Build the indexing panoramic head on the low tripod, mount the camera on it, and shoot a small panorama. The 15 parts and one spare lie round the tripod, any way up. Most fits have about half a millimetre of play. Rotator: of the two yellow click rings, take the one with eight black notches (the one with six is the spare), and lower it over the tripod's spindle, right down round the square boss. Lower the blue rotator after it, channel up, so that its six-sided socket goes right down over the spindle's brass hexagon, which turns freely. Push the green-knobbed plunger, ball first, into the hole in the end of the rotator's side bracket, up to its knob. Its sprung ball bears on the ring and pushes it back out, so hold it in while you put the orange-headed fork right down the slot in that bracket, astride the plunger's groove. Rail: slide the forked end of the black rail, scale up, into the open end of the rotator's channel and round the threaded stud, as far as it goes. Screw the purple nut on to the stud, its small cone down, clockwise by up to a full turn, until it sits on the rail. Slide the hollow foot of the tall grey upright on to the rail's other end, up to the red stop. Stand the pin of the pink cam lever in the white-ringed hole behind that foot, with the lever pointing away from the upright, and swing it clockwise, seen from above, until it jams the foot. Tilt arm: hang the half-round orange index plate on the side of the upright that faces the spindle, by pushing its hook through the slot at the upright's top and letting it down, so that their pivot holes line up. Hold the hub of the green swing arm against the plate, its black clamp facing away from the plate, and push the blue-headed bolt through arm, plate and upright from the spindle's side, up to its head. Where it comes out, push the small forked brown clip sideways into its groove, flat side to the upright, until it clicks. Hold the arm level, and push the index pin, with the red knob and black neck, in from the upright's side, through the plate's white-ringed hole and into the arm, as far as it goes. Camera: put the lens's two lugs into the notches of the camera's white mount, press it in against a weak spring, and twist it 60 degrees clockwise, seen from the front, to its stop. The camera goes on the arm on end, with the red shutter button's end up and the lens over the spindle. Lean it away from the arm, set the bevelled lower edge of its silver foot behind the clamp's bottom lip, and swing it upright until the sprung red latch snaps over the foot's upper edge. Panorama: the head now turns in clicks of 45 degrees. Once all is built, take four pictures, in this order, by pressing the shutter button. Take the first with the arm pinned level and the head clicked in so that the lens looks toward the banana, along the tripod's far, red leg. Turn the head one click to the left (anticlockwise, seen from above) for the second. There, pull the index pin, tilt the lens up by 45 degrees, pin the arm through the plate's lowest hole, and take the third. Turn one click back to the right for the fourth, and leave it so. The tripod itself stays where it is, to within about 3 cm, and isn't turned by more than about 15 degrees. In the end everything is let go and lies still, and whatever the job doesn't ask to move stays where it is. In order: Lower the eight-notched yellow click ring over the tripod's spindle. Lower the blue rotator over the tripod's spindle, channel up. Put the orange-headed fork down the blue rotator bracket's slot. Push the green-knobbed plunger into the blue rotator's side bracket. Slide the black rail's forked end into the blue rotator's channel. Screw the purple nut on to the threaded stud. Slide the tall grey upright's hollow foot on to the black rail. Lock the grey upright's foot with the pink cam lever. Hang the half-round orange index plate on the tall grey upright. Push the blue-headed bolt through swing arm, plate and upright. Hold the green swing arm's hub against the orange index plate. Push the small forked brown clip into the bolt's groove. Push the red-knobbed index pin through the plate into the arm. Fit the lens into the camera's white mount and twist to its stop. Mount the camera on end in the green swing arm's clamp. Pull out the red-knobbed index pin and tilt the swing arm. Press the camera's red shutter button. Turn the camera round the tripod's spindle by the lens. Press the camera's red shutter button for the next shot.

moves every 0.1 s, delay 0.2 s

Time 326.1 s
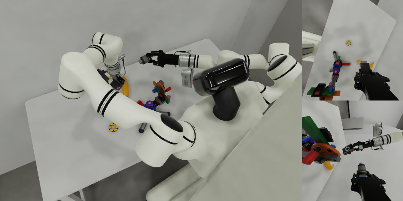C556 R495677426405517527482402499035e627658404 L462696407497596529423479561035e452603334

R491500494 L508485505502483494490
R496499497 L508485504502483494490
L509485504501483494490
L508485504501483494490
L508485505501483494490
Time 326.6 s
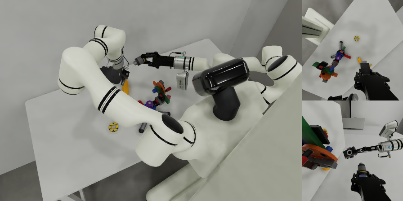C556 R490676424405514527484402494035e622662404 L466689409499595530406489531035e454599334

L507485504501483494490
L508485504501483494490
L507485504501483494490
L507486504501483494490
L506486504501483494490
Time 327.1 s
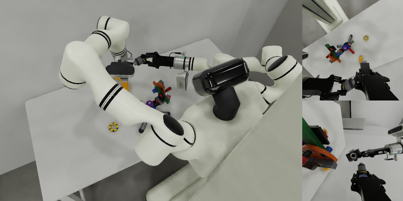C556 R490676424405514526484402494035e622662404 L471682411500595531400501498035e456594335

L507486504501484494490
L506488503501486495490
L504491502501489496490
L502493502500492497490
L503494501500493497490
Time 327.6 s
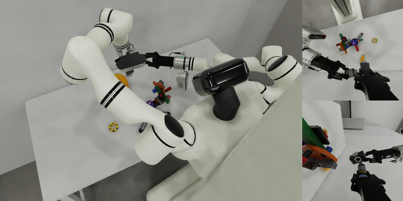C556 R490676424405514526483402494035e622662404 L475676412502594533406512469035e458591335

L503494502500492497490
L502495501500494498490
L502495502500494498490
L502495501500493498490
L501497501501496499490
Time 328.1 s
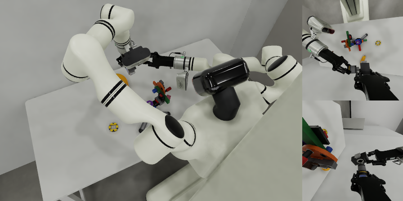C556 R490676424405514526483402494035e622662404 L477673413502594533412517457035e459589335

hold
hold
L498500500
hold
hold
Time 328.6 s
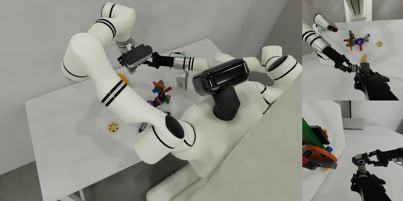C556 R490676424405514526483402494035e622662403 L477672413502594534414519453035e460589335

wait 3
R500500500503500502490
R500499499505499503490
R501501499504499503490
R501500499504499504490
R502502499505499504490
R502502499505500503490
R501502499504500503490
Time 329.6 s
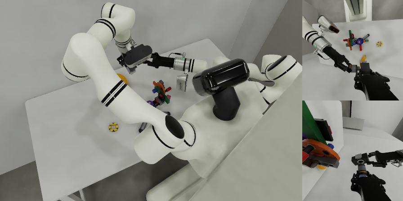C556 R490675423404507526489402485035e622669397 L477672413502594534414519452035e460588335

R501500498504499504490
R501501499504499503490
R501501498504499503490
R498501498502500502490
R496503496
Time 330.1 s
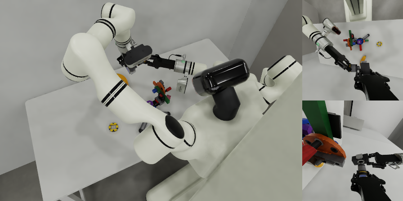C556 R490676423403499525495403475035e621676387 L477672413502594534414519452035e460588335

R497501497
hold
hold
hold
hold
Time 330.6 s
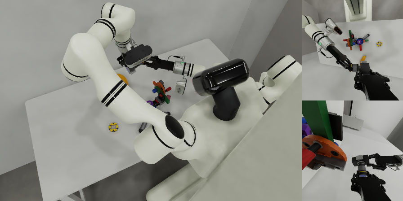C556 R489676422403498525496403475035e619679384 L477672413502594534414519452035e460588335

R499500500
R498501499
R498501498
R498500498
R498500499
R498500499
hold
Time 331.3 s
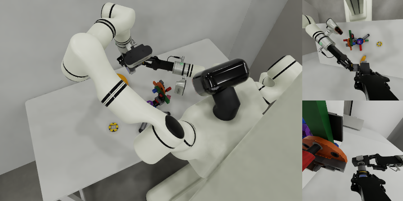C556 R489676422403498525496403475035e619679383 L477672413502594534414519452035e460588335

hold
hold
R498499499
R498500499
R497500498
R497500498
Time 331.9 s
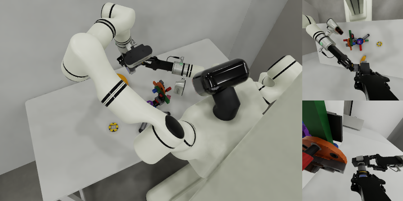C556 R488676422403498525496403474035e618679384 L477672413502594534414519452035e460588335

R497500499500499501490
R498500499
R497500497497500499490
R497500497495501497490
R498499499495501496490 L503499501
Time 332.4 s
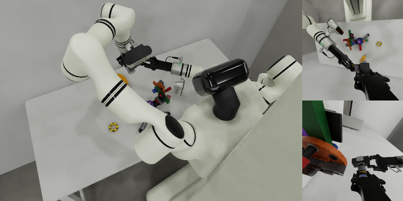C556 R487677421403498525496403475035e617679384 L476672413502594534414518452035e460588335

R499498499494501496490 L503499502
R499499499494500496490 L503499502
R499499499494500496490 L503499501
R499499498494501496490 L503499501
R499498499494501496490 L503499501
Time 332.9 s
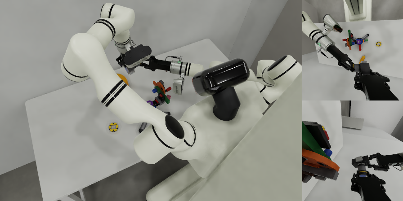C556 R486677421404507527489401487035e618671396 L476672413501594533414518452035e460589335

R500499500494501496490
R500499499494501496490
R499499499493501496490
R499499499493501496490
R499499499490501493490
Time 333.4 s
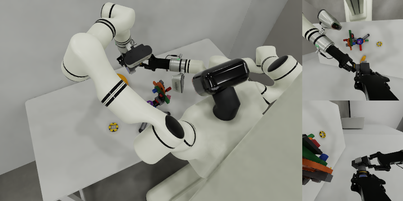C556 R486677421405517528482402499035e616661406 L477672413502594534414519452035e460589335

R499499499486502491490
R500498499485503490490
R500498499485503490490
R499498500485502491490
R499498500485502491490
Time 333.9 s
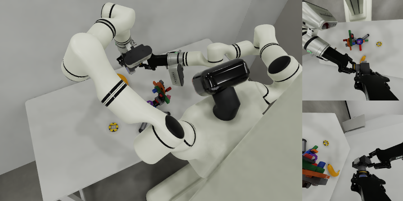C556 R486677420410536525469408524035e610644416 L477672413502594533414519452035e460589335

R499497500485503490490
R499497500485503490490
R499497501485503491490
R499497501484503491490
R499497500488503493490
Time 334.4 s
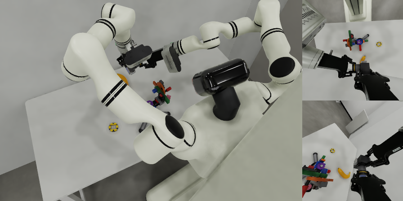C556 R486677420420558516456425550035e602620420 L477672413502594533414518452035e460589335

R499496500492503496490
R499498499493501496490
R499498499492501496490
R499498499491502496490
R499499498492502496490
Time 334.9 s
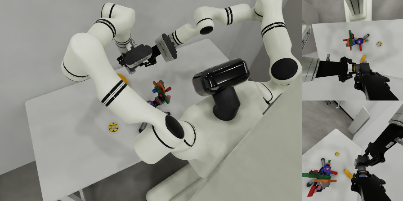C556 R486677421427568507451441564035e598609419 L477672413502594534414519452035e460589335

R498500498492502497490 L499501499
R498499498492502497490 L498501499
R498500498492502496490
R500500500500500500490
R500500500500500500490
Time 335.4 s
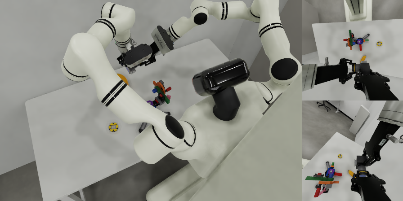C556 R486677421433574499449454573035e595610419 L477671413502594534414519452035e460588335

L501501499
hold
hold
hold
R499500500500500500514
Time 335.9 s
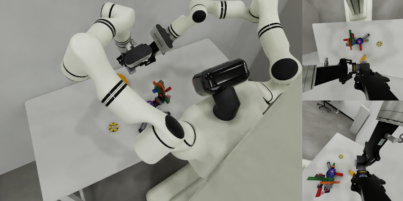C556 R486677421433575499449456573035e594611419 L477671413502594534414519452035e460589335

R500500500500500500511
R500499500500500500509
L497500500
L497500500
L497500500
L498500499
R506493500 L500502497499497498490
R513486500 L501504496499494497490
R524492496497502501500 L503505493499492495490
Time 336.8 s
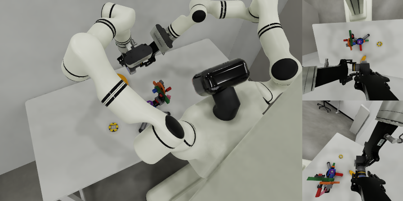C556 R486676421433575498449456573044e595610419 L477672413502594534414519452035e460589335

R533502492494505502500 L504506491499490494490
R531506493495505502500 L502506493499491495490
R527510493495505502500 L503506493499492495490
R528516490493506502500 L504506492499490494490
R530520488492506502500 L504506491499489494490
